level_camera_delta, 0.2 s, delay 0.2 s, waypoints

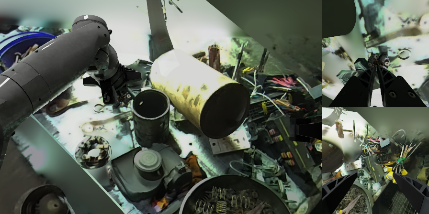R 304 528 318, 5 83 56, 100 -2 -6, 89. L -112 706 558, 12 96 27, -99 14 -3, 12. Camera 739, 0 81 58, 100 0 0

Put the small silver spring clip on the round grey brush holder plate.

L500505501499499501489
